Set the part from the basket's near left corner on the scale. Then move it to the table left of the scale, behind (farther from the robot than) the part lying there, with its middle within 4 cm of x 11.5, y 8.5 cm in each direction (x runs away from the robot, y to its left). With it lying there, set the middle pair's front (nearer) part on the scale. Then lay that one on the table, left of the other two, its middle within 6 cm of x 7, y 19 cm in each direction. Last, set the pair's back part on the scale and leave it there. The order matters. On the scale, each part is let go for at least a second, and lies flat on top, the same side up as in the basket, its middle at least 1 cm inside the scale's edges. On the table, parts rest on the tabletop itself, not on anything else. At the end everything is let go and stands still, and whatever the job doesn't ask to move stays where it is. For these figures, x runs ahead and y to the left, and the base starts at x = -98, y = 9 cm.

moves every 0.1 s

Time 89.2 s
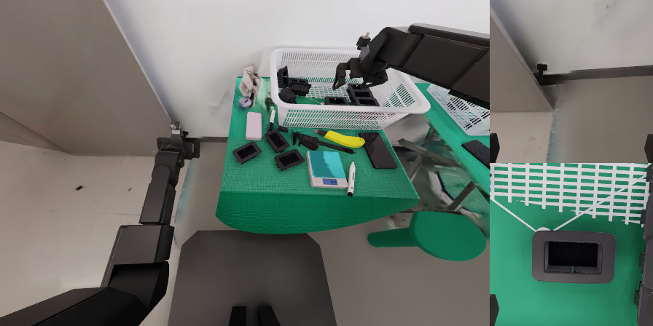C560 R596585381501594534600499501099e618518294 L439623349490554584599517502099e435601232

R500517504
R496522501500502501500
R497521499
R498515500
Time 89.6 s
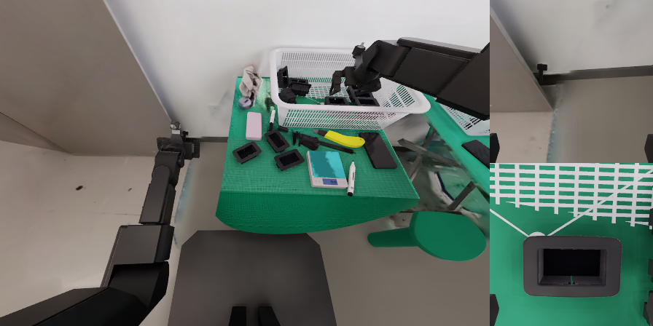C560 R596591382501594534600499500099e617521295 L439623349490554584599517502099e435601232

R499510501
R498509501
R496509501
R496510501
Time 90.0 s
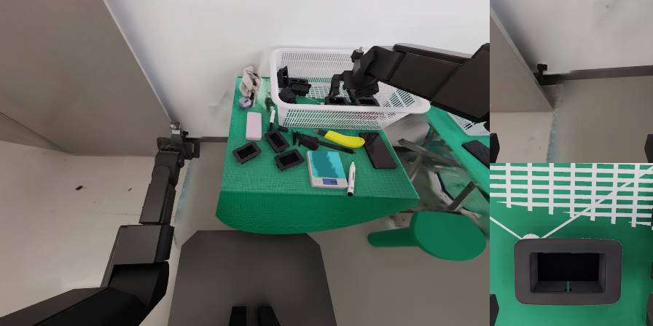C560 R597595382502594534600498499099e616523295 L439623349490554584599517502099e435601232

R496510500
R497509500
R497505500
R497502501e499507499
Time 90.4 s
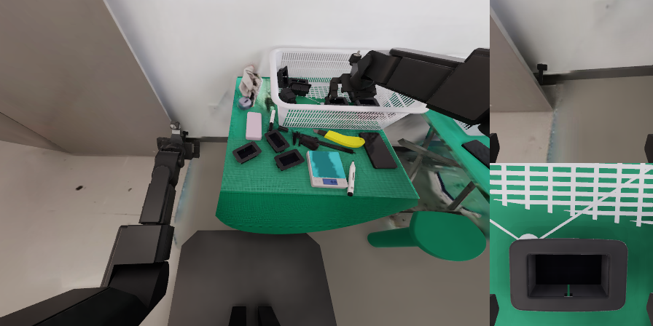C560 R597597382502594534600498499099e615524295 L439623349490554584599517502099e435601232

R496501501e500506499
R496502500
R496502500
R496502500
R496502500
R497502500
R497502500
R497501500
R498501500
R497501500
R498501500
R498501500
R498501500
R498501500
R498501500
R498501500
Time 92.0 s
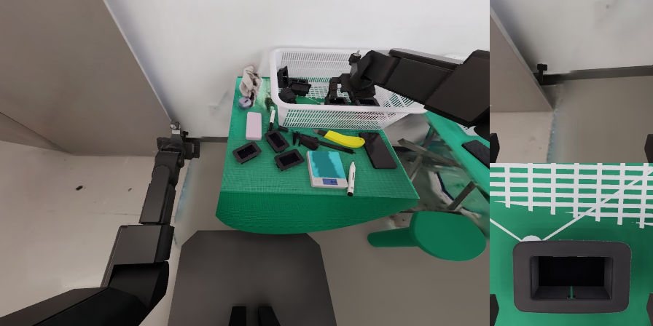C560 R596597382501594535600499499099e615526295 L439623349490554584599517502099e435601232

hold
hold
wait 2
R500505503
R501510505
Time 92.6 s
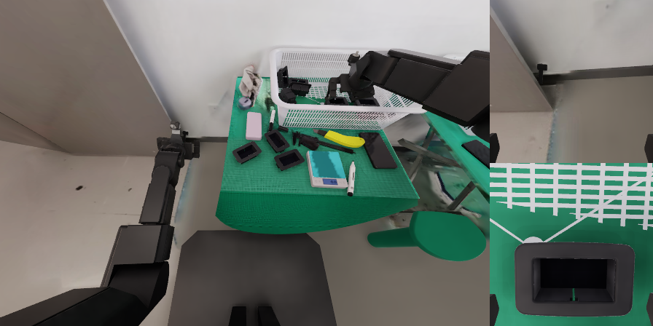C560 R596598383501594534600500499099e614526296 L439623349490554584599517502099e435601232

R501511505
R502509503
R503506504
R502507503
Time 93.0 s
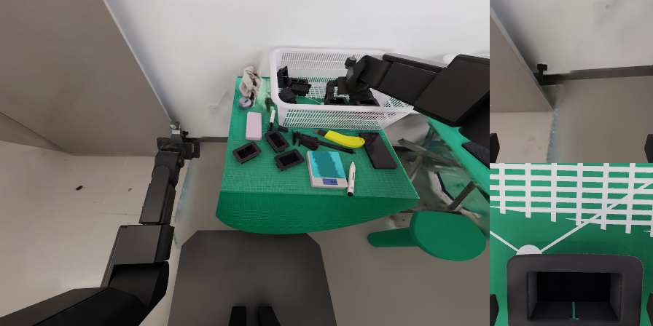C560 R596602384501594534600500499099e612528297 L439623349490554584599517502099e435601232

R501505502
R500505502
R501506503
R500505502
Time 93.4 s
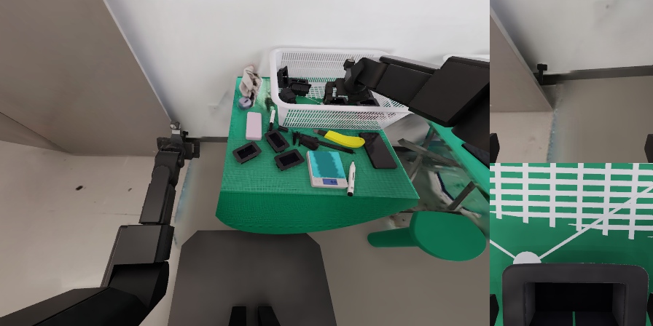C560 R596604385501594534600500499099e610529298 L439623349490554584599517502099e435601232

R501504501
hold
hold
hold
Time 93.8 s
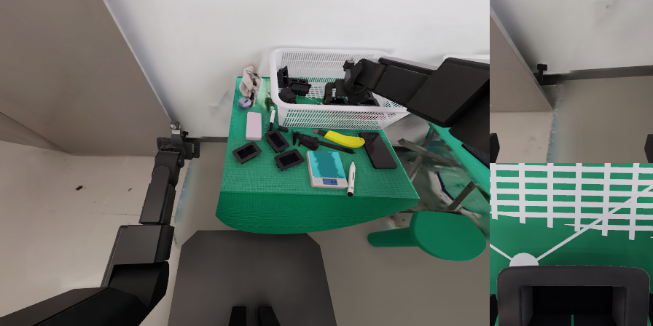C560 R596604385501594534600499499099e610529298 L439623349490554584599517502099e435601232

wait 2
R500500500500501500495
R500500500500501500495
R499500500500500500495
R499500500500500500495
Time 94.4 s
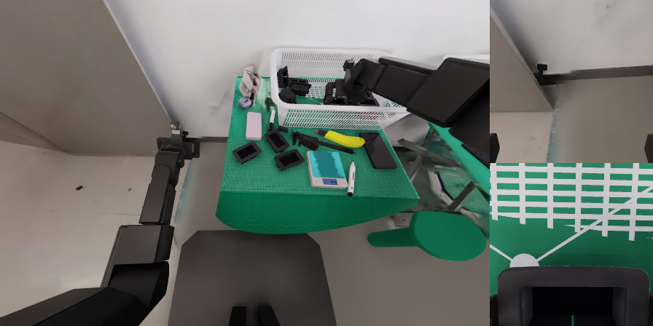C560 R596604385501594534600499499092e610529298 L439623349490554584599517502099e435601232

R499500500500500500495
R499500500500500500495
R499500500500500500495
R499500500500500500495
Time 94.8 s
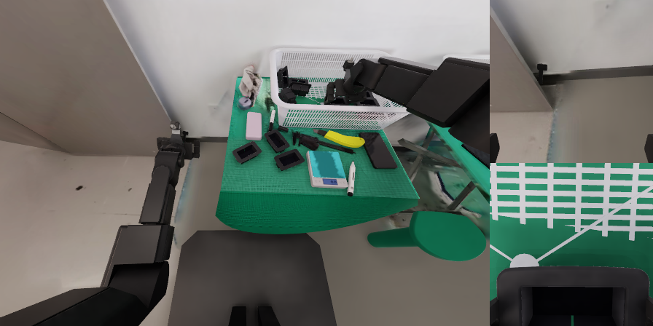C560 R596604385501594534600499498084e610529298 L439623349490554584599517502099e435601232

R499500500500500500495
R500500500500500500495
R500500500500500500495
R500500500500500500495
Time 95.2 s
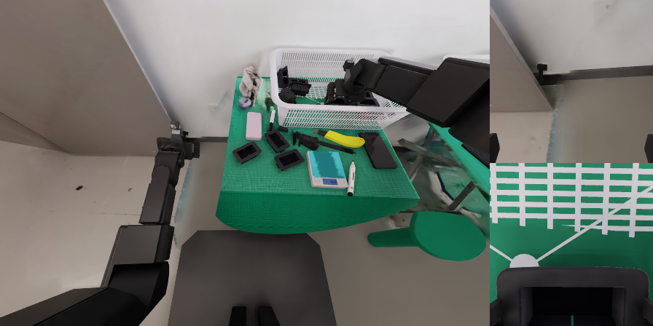C560 R596604385501594534600499498081e610529299 L439623349490554584599517502099e435601232

R500500500500500500495
R500495500500500500508
R500491500
R501481501
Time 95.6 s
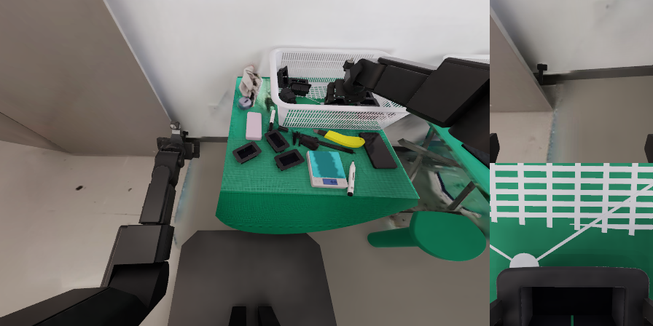C560 R595604385502594533600499498081e610529298 L439623349490554584599517502099e435601232

R502474500
R501464503
R510458504503501499500
R513470504503501499500
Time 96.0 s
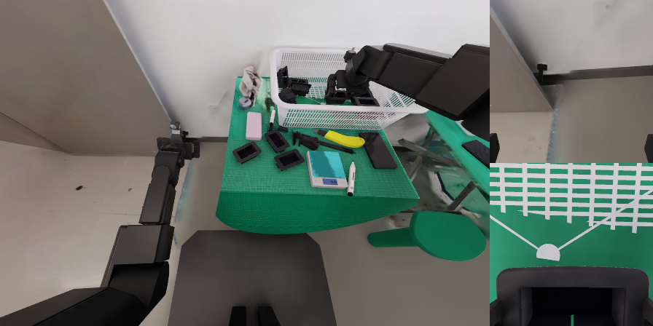C560 R593595385501594533600500499081e611525298 L439623349490554584599517502099e435601232

R510484502
R509493500
R509494500
R510494500
R510494500
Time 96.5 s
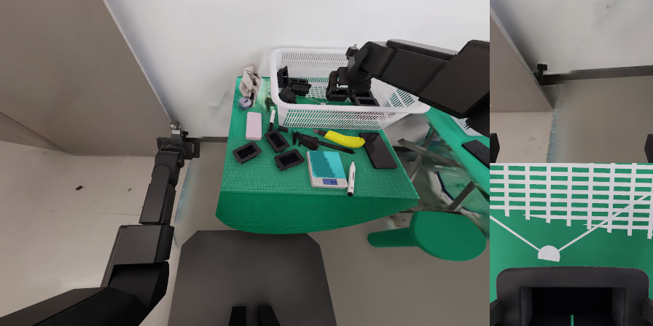C560 R593594385501594533600500499081e612524298 L439623349490554584599517502099e435601232

R510494500
R508494501
R505494501
R501495502
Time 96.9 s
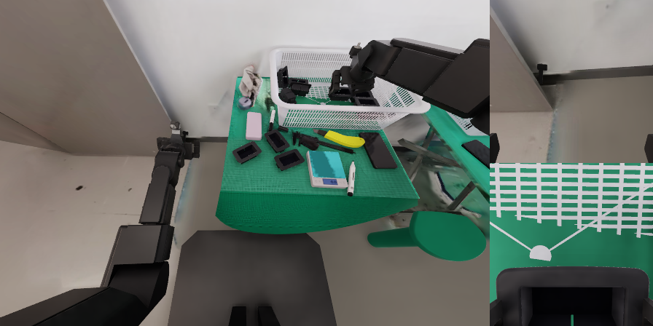C560 R595593385501594534600499498081e613523297 L439623349490554584599517502099e435601232

R501497501
R501497501
R501497501
R501497501
R501497501
R501497501
R501498501
hold
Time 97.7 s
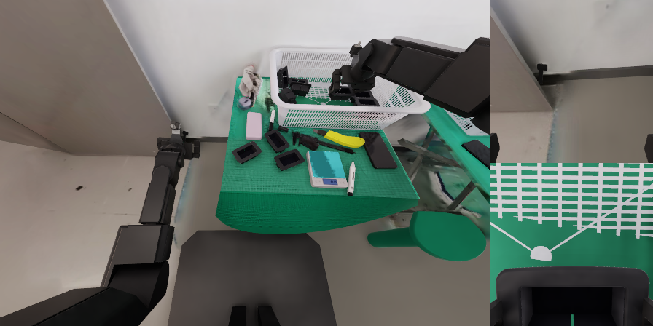C560 R595592385501594534600499498081e613523297 L439623349490554584599517502099e435601232

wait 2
R501488500
R501477499500499500500
R500458500501498500500
R499449499501497500500
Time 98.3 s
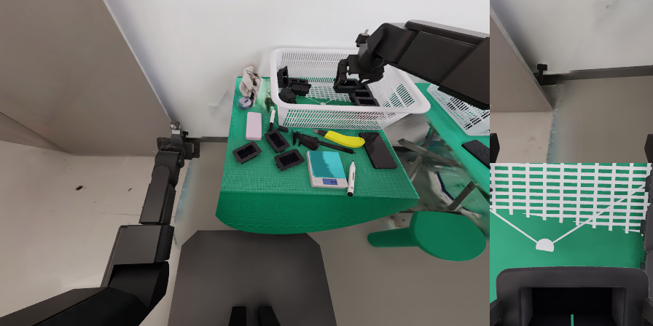C560 R595581384500595533600500500081e616518295 L439623349490554584599517502099e435601232

R494447491502496500500
R491451481501496500500
R486468472501495500500e522492480
R483481470501495500500e520499480
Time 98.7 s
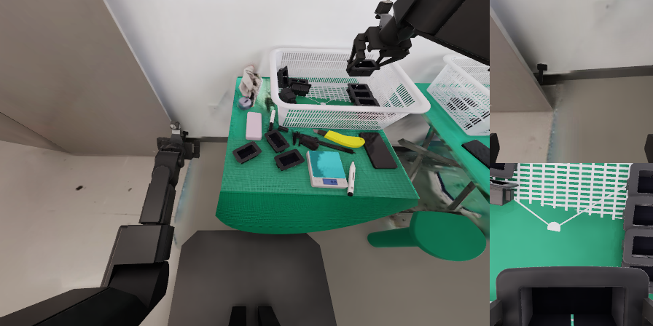C560 R594563377500594534600499503081e623510289 L439623349490554584599517502099e435601232

R480490467500494501500
R481497465500495500500
R482500464500496501500
R481503463500495500500
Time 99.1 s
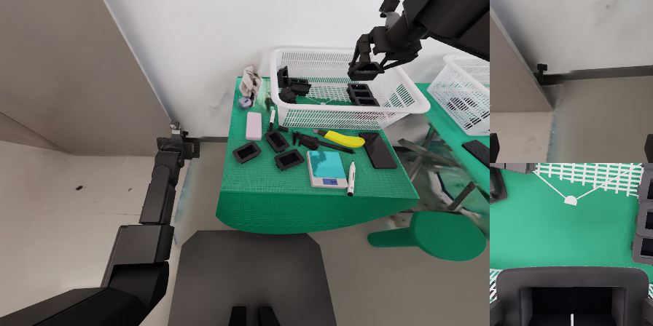C560 R589560365498594535600500506081e629509283 L439623349490554584599517502099e435601232

R487506476499497500500
R487509475498497500500
R487508469499498500500
R484508461499496500500
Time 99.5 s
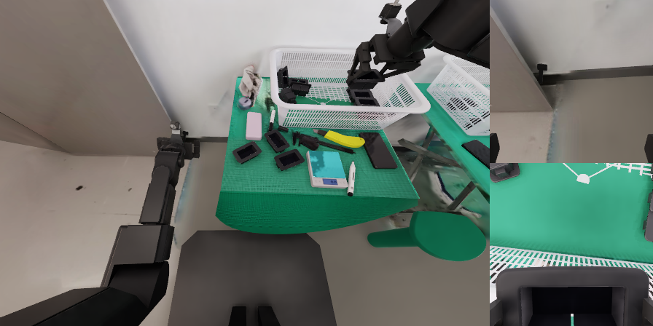C560 R584560353497594535600500509081e633510278 L439623349490554584599517502099e435601232

R488507474499496500500e505497492
R488507476499496500500e504497494
R489506469
R485501463500497500500
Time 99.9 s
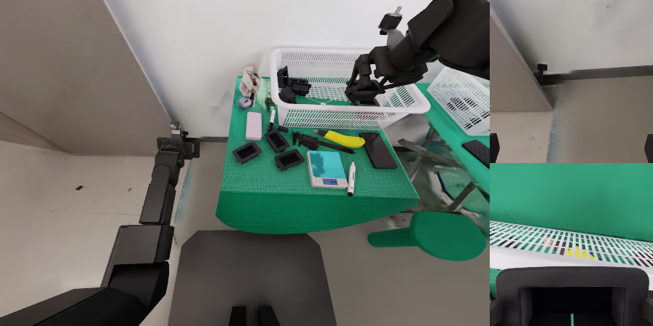C560 R580561343496594535599500511081e635509274 L439623349490554584599517502099e435601232

R487503475499496500500
R488507475499496500500
R489510471499498500500
R485511461499496500500
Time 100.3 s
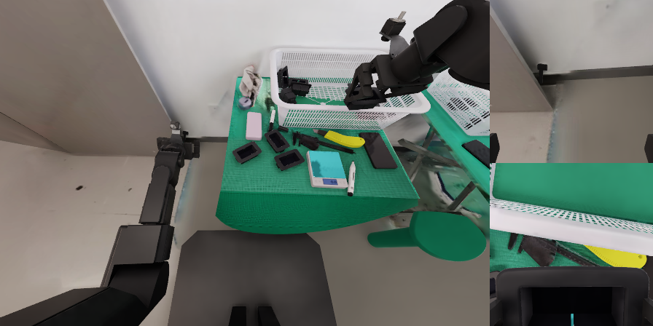C560 R576560333495593536599501513081e637509271 L439623349490554584599517502099e435601232

R484520461498495499500
R486527463497495499500
R487528465497496500500
R490532470498497500500
